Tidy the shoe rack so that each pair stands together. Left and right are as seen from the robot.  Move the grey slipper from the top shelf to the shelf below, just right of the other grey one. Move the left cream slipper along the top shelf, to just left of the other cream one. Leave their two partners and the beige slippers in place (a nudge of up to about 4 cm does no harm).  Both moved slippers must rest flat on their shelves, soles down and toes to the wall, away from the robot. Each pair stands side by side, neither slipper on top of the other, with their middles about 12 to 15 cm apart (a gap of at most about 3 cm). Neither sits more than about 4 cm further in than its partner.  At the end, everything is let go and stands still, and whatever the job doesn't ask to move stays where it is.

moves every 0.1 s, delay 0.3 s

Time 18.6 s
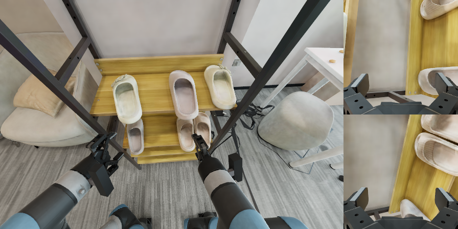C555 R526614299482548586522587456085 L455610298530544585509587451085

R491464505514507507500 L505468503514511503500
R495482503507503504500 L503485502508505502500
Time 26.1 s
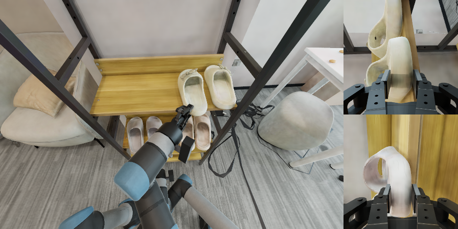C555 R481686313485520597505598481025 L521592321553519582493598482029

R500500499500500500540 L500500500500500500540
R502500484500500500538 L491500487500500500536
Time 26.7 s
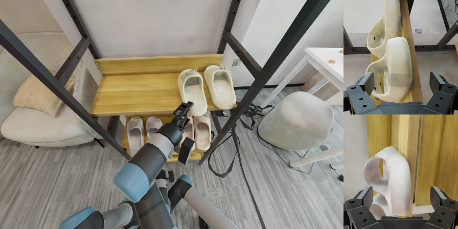C555 R482686310485520597505598481079 L520592319553520582492598481077

R501501489 L493499491
R500501498
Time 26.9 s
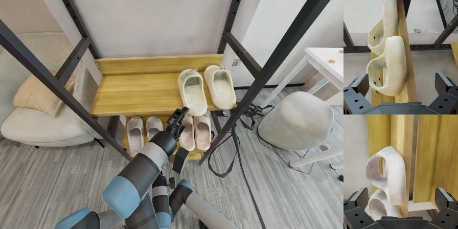C555 R483686303485520597505598481085 L516592312553520582492598481085

hold
hold
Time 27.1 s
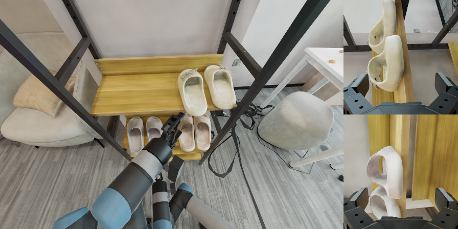C555 R484686299485520597505598481085 L514592308553520582492598481085

hold
hold
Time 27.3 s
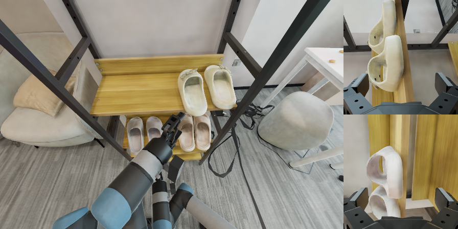C555 R484686299485520597505598481085 L514592308553520582492598481085

hold
hold
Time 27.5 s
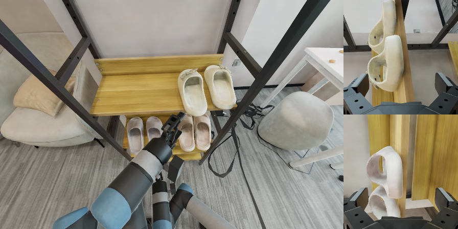C555 R484686299485520597505598481085 L514592308553520582492598481085

hold
hold
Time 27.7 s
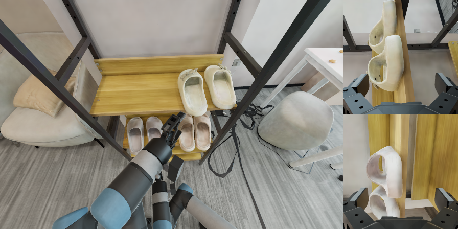C555 R484686298485520597505598481085 L514592308553520582492598481085

hold
hold
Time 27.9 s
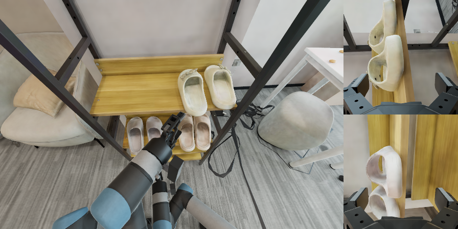C555 R484686298485520597505598481085 L513592308553520582492598481085

hold
hold
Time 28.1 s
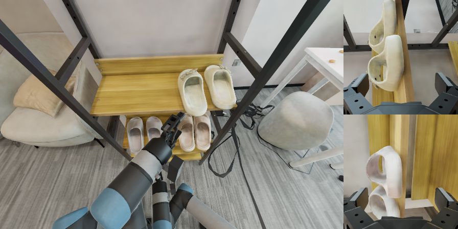C555 R484686298485520597505598481085 L513592308553520582492598481085

hold
hold
